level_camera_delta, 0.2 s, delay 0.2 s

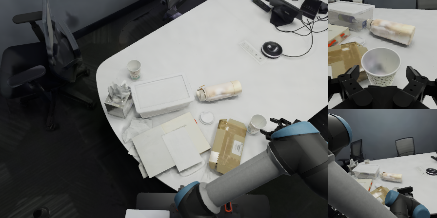R 544 1187 517, -62 47 63, 72 1 70, 85. Camera 1310, 0 89 46, 100 0 0

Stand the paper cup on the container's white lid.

R496529504514491514501
